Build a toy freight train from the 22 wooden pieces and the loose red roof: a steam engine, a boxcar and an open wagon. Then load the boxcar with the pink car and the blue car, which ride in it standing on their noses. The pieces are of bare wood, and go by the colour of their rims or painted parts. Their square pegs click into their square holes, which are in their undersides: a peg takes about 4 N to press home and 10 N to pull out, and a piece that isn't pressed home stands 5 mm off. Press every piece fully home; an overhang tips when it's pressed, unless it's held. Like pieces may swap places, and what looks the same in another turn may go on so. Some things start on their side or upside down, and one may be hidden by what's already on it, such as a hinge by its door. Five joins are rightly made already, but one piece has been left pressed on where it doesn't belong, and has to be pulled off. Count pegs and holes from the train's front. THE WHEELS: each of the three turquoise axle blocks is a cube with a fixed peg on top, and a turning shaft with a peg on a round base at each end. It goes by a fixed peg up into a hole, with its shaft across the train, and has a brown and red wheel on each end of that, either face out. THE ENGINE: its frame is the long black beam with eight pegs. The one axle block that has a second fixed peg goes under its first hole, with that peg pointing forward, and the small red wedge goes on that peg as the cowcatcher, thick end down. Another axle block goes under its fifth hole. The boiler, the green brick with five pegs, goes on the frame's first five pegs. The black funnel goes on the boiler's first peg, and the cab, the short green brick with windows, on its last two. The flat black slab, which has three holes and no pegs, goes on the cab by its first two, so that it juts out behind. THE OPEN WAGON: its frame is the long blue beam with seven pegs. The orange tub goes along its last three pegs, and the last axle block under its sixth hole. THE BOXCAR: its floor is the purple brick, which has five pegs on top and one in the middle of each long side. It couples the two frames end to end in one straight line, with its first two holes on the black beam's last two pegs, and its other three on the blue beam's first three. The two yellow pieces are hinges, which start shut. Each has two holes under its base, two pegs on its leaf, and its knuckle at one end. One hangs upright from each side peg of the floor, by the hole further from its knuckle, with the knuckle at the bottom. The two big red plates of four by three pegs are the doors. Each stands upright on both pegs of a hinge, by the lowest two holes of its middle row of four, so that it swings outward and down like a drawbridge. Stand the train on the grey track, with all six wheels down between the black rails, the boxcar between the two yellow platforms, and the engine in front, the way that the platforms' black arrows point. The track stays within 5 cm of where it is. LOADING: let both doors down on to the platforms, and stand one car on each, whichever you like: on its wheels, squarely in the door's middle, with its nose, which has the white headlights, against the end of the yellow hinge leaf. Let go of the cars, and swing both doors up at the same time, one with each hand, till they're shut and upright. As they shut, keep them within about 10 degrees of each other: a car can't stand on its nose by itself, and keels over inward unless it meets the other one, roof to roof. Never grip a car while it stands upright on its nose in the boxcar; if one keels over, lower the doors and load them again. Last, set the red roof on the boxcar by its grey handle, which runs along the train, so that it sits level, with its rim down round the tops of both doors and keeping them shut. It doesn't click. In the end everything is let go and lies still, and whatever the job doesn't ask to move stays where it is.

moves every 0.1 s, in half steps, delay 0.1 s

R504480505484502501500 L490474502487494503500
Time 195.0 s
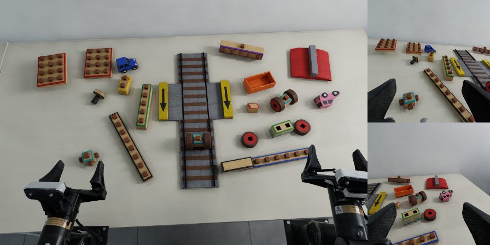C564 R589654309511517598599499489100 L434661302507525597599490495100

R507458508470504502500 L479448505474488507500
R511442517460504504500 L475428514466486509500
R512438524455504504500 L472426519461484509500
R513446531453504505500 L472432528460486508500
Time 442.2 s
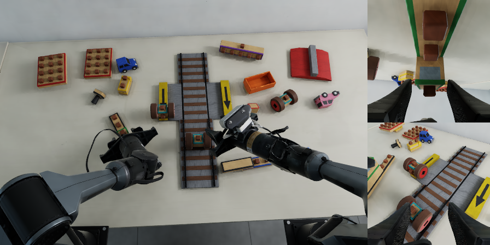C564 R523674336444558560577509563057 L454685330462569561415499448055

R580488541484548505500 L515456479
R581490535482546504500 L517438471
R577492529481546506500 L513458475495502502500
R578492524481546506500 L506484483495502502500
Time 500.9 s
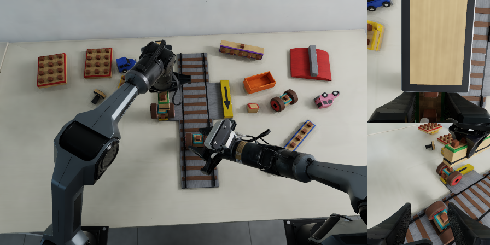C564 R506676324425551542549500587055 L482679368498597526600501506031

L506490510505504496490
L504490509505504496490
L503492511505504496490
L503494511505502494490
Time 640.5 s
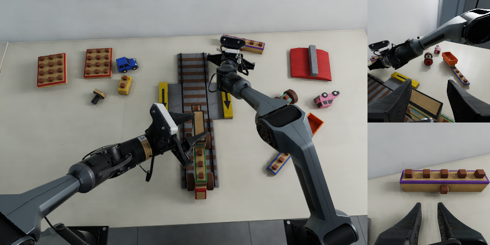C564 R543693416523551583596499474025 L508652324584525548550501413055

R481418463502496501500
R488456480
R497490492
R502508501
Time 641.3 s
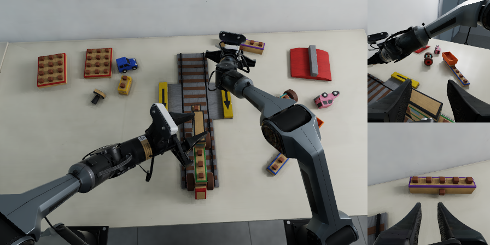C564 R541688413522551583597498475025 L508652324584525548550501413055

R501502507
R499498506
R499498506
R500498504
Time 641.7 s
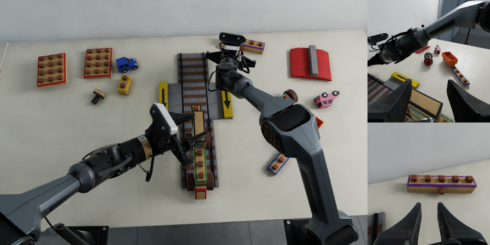C564 R541688413522551583597498475025 L508652324584525548550501413055

R500498504
R502498505
R500498504
R500498504
R500498504
R500498504
R500498504
R500498504
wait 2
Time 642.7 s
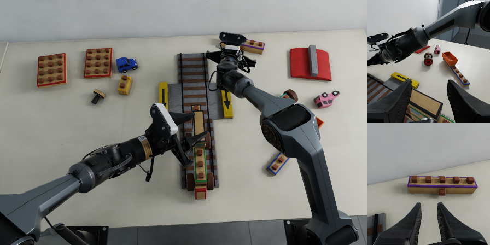C564 R541688414521551583597499476025 L508652324584525548550501413055

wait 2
R504482527500502500500
R510464555500504500500
R512478547
R515500523
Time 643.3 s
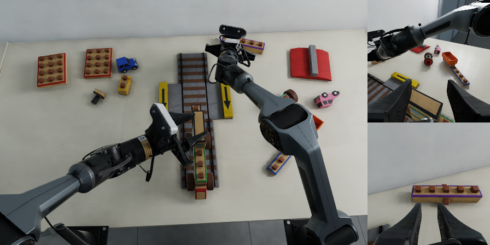C564 R541683421521549584597501476025 L508652324584525548550501413055

R511524506
R507530504
R505526503
R506520505
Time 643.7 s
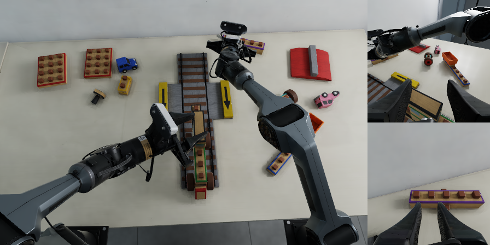C564 R542686422522550584597500475025 L508652324584525548550501413055

R505512503
R504508500
R504504497
R504504497
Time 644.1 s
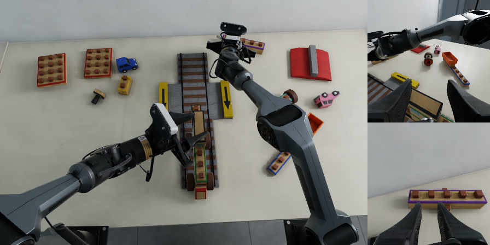C564 R542687423522550583597500475025 L508652324584525548550501413055

R505504496
R505504496
R505504496
R505504496
R505504496
R504504497
R504504497
R504504497
R504502497
R504504497
R506520505500500500500
R508532511
R509538514
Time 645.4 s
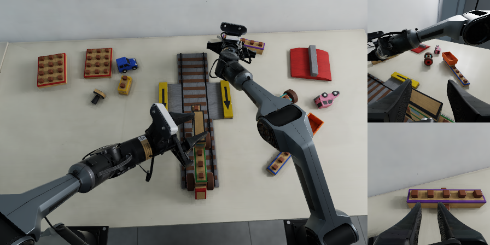C564 R544691423523551583596499474025 L508652324584525548550501413055

R505526512
R501518512
R495512513
R495514513
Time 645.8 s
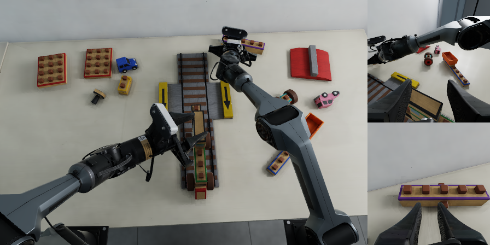C564 R545694424524551582596498473025 L508652324584525548550501413055

R496514512
R497516510
R499514511
R497514510
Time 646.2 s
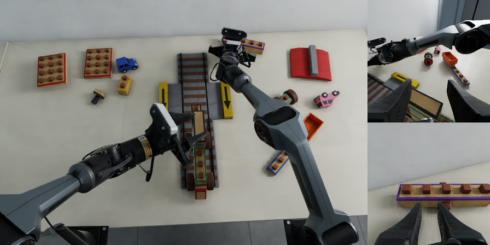C564 R545697426524551583596499473025 L508652324584525548550501413055

R496508507
R495504506
R494500503
R495498504
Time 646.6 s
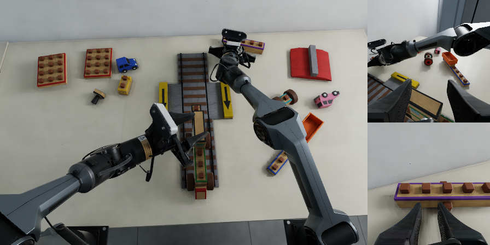C564 R545698426524551583596499473025 L508652324584525548550501413055

R496500503
R496500503
R495500502
R495500502
R495500502
R495500502
R495500502
R495500502
hold
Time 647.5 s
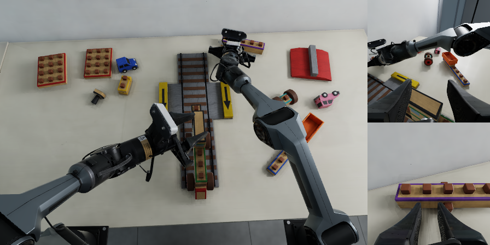C564 R545698427523551583596499473025 L508652324584525548550501413055

R497500501500498500475
R499500502500498500475
R499502502500500500489
hold
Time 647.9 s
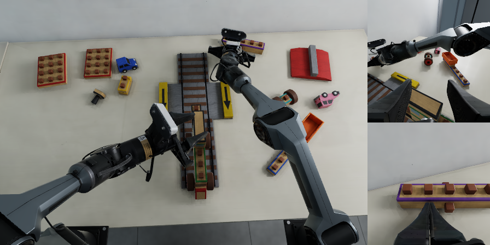C564 R544698427523551583597499474000 L508652324584525548550501413055

hold
hold
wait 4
R500500500500500500526
R500500500500500500526
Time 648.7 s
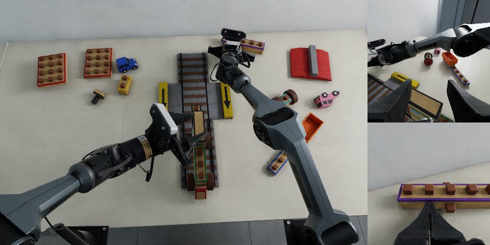C564 R544698427522551583597500474009 L508652324584525548550501413055

R501500498500500500517
hold
hold
hold
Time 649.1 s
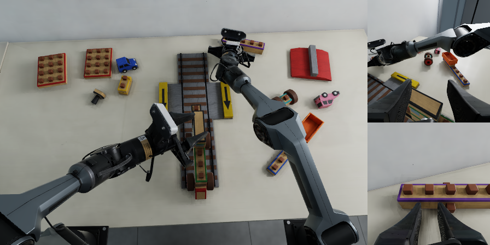C564 R544698427523551583597499474025 L508652324584525548550501413055

hold
hold
hold
R499494502
R499494502
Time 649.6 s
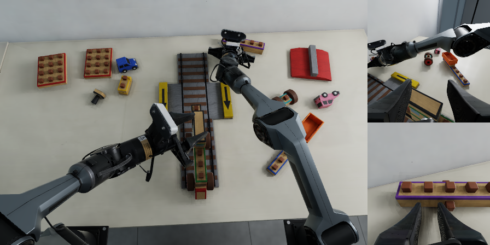C564 R545699427523551583597499474025 L508652324584525548550501413055

R499494502
R499494502
R499494502
R497494501
R499494502
R499494502
R497494501
R497494501
R499494502
R492458480
R487422460498500499500
R483410460502500501500
R478412468
R481454484
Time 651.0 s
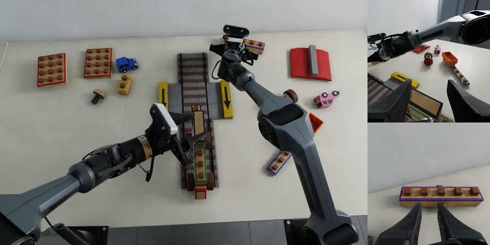C564 R544687422523551583597499474025 L508652324584525548550501413055

R491492495
R497514501
R501520503
R502522505
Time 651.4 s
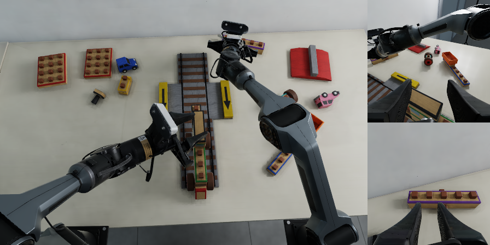C564 R543686421522550583597499474025 L508652324584525548550501413055

R503520508
R501514507
R502508505
R501504503
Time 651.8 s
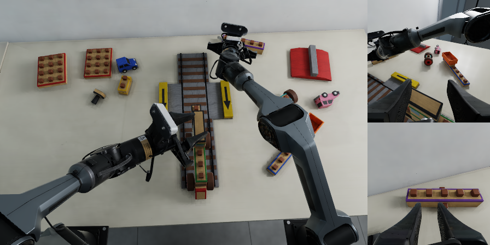C564 R543687422523551583597499474025 L508652324584525548550501413055

R501504503
R501504503
R501504503
R501504503
R501504503
R501504503
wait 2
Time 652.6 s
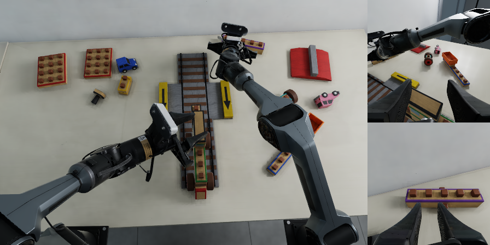C564 R543688422523551583597499474025 L508652324584525548550501413055

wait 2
R501516507
R502530514
R503536515
R503526511
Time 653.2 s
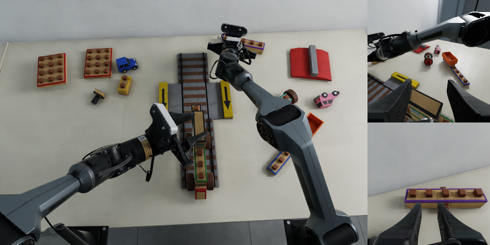C564 R544692424523551583596499473025 L508652324584525548550501413055

R503520508
R500514509
R500514509
R500516509
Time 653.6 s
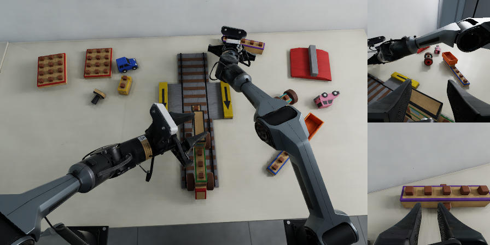C564 R544695425524551583596499473025 L508652324584525548550501413055

R501516507
R500516509
R500514509
R497508505
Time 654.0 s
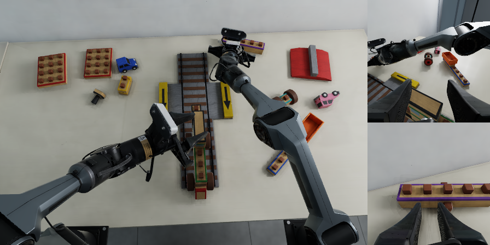C564 R545698426524551583596499473025 L508652324584525548550501413055

R497504501
hold
hold
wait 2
R497498501500496500475
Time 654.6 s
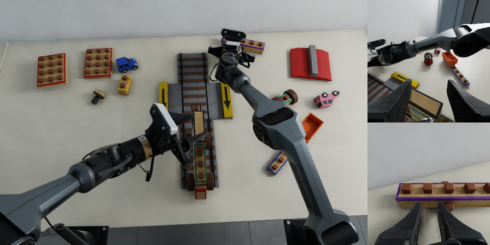C564 R544698427524551583596499473025 L508652324584525548550501413055

R499500502500498500475
R500498500500498500489
R502494501
R500494500
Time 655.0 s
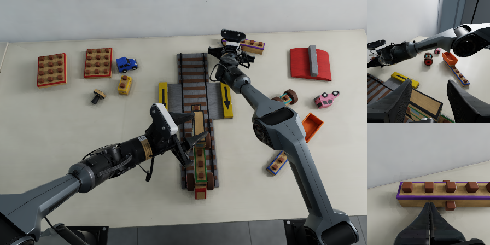C564 R544699426522552583597499474000 L508652324584525548550501413055

R502492501
R502492501
R502492501
R502490501
R500490500
R499490502
R501490503
R499488502
R499488502
R499490502
R501490503
R499488502
R501488503
R499488502
R499488502503500499526
R499488502503500499526
R499490502503500499517
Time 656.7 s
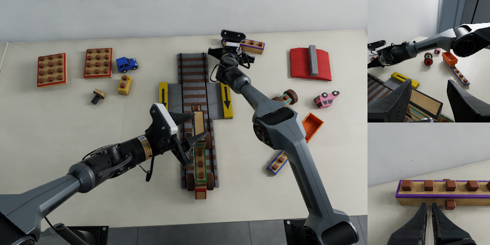C564 R544700426522552583597498475024 L508652324584525548550501413055

R500490500
R500490500
R500492500
R499490502
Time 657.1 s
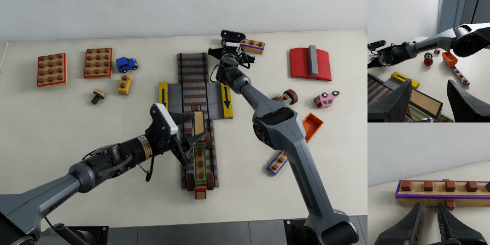C564 R545700426523551583597498475025 L508652324584525548550501413055

R497490501
R497488501
R499488502
R499490502
R497490501
R497490501
R499488502
R499488502
R497490501
R497490501
R499488502
R499488502
R499488502
R492452480
R487416460500500500500
R483406460
R478412468505500503500
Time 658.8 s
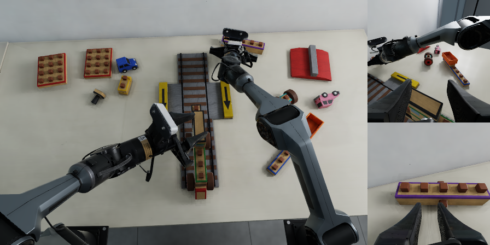C564 R544688423522551583597499475025 L508652324584525548550501413055

R485456481
R496496491
R501516498
R504520502
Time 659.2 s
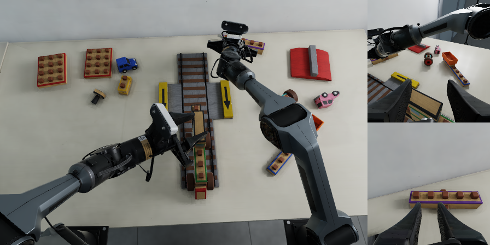C564 R542684421521550584597501476025 L508652324584525548550501413055

R504522505
R503520506
R504512505
R504504505
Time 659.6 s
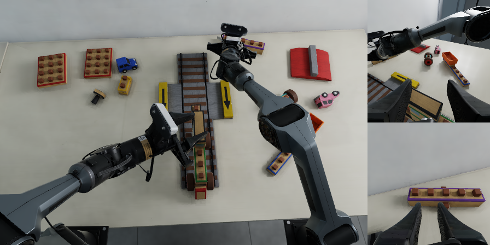C564 R542688422521551583597500475025 L508652324584525548550501413055

R504502502
R504502502
R504504502
R504504502
R504504502
R504504502
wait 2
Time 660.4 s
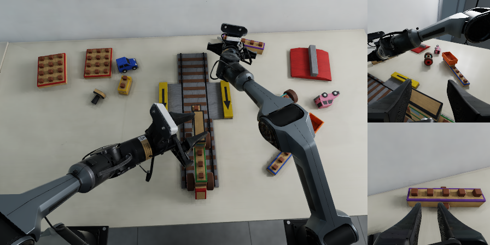C564 R542688422521551584597500475025 L508652324584525548550501413055

hold
hold
R505514507
R507528513
R508536515
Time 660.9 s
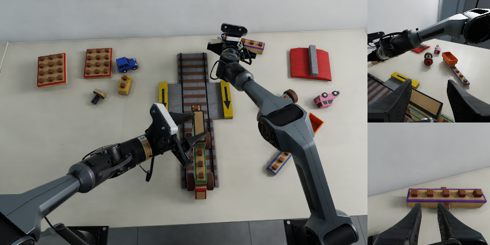C564 R543690423522550584597500475025 L508652324584525548550501413055

R505528512
R502520510
R498514508
R497514510
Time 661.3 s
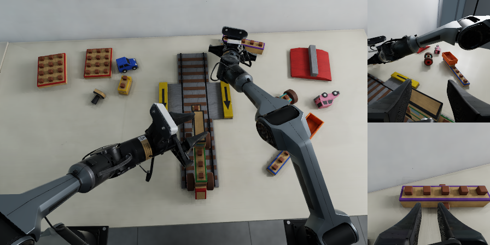C564 R545694425523550583596499474025 L508652324584525548550501413055

R498516508
R498518508
R498518508
R498516508
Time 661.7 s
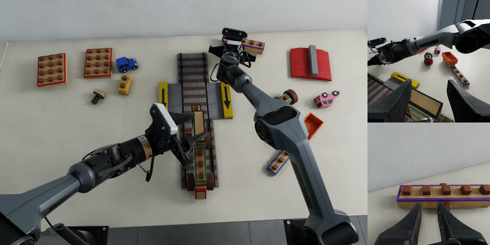C564 R545697426523550583596500473025 L508652324584525548550501413055

R497510505
R496504503
R496502500
R494500499
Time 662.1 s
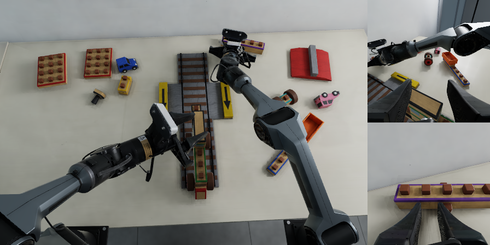C564 R545698427524550583596499473025 L508652324584525548550501413055

R494500499
R494502499
R494500499
R494502499
R494502499
R496502500
R494502499
R494502499
R496500500
R494500499498498499475
R496500500498498499475
R494502499497498501489
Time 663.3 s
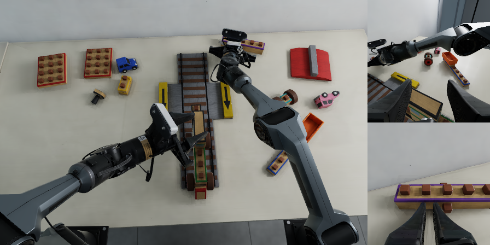C564 R545698427523550583596499474000 L508652324584525548550501413055

R494502499
R494504499
R494504499
R496502498
